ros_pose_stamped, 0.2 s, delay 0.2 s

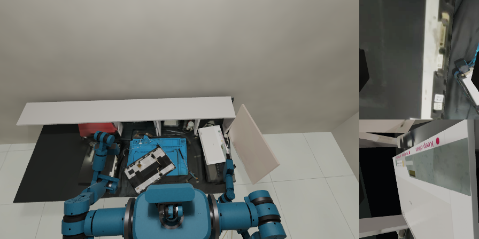R 419 -401 62, 92 -16 -36, -35 4 -93, 72. L 453 429 116, -2 2 -100, 1 -100 -2, 72. Camera -85 -18 1400, 54 -3 -84, -4 -100 1
right_pose: {position: {x: 0.4191, y: -0.4006, z: 0.0621}, orientation: {x: -0.536, y: 0.625, z: -0.438, w: 0.360}}
right_gripper: {position: 0.0717}
left_pose: {position: {x: 0.4531, y: 0.4293, z: 0.1157}, orientation: {x: -1.000, y: -0.005, z: 0.012, w: 0.011}}
left_gripper: {position: 0.0720}

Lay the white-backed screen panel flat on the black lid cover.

right_pose: {position: {x: 0.4231, y: -0.4014, z: 0.0615}, orientation: {x: -0.537, y: 0.623, z: -0.438, w: 0.362}}
right_gripper: {position: 0.0720}
left_pose: {position: {x: 0.4531, y: 0.4293, z: 0.1157}, orientation: {x: -1.000, y: -0.006, z: 0.011, w: 0.011}}
